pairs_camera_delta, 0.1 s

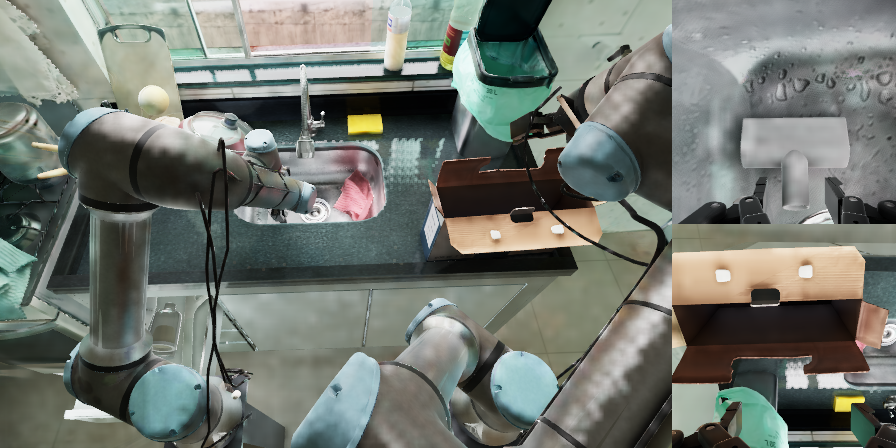R 353 -148 669, 0 6 100, -100 3 0, 88. L -165 -32 1230, 9 57 81, 1 -82 57, 50. Camera 917, -2 -53 -85

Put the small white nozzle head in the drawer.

R: grip=+1 | L: position x=+2 y=+9 z=+11 rotation rx=-0.1 ry=+0.0 rz=+0.1 grip=+1
